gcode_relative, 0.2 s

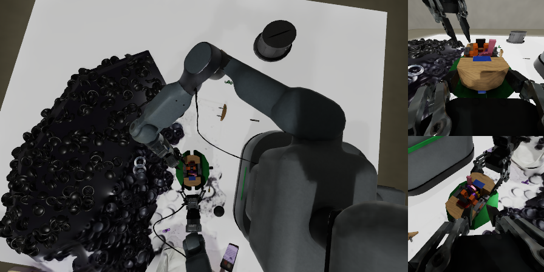R 347 -38 212, -49 41 -77, 65 76 0, 33. L 288 19 170, 20 -94 -26, -98 -21 0, 84. Camera 246 -89 1187, 2 -12 -99, -99 -16 0

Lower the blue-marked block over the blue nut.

T1 G91 G1 X0.0 Y0.0 Z0.0 A0.0 B0.0 C0.0 S33.2
T2 G91 G1 X0.3 Y0.5 Z-2.6 A0.0 B0.0 C0.0 S43.6
